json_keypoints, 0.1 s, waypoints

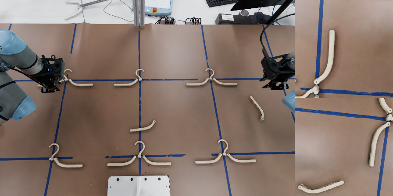R 495 -580 151, 0 -5 -100, 100 10 0, 32. L 525 377 99, 0 1 -100, -100 -4 0, 33. Camera 190 -22 798, 36 -3 -93, -3 -100 2
{"right": {"points": [495.1, -574.1, 270.9, 469.5, -582.4, 151.1, 521.1, -577.3, 151.0]}, "left": {"points": [525.4, 375.6, 218.6, 499.0, 375.5, 98.6, 551.8, 377.6, 98.6]}}

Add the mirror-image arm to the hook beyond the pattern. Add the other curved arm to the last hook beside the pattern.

{"right": {"points": [489.5, -576.2, 262.1, 464.7, -587.3, 142.4, 515.6, -578.1, 142.2]}, "left": {"points": [514.9, 348.0, 216.4, 488.0, 353.7, 96.7, 540.3, 355.2, 96.4]}}
